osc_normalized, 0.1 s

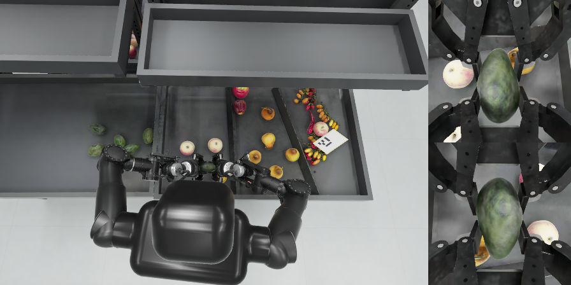R 312 -18 171, 17 53 -83, 96 11 26, 48. L 307 13 169, 27 -47 -84, -96 -10 -25, 52. Camera 44 -46 1406, 31 2 -95, 11 -99 2

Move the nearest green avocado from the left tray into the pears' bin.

[0.000, 0.000, 0.000, 0.000, 0.000, 0.000, 0.91, 0.000, 0.000, 0.000, 0.000, 0.000, 0.000, 0.66]
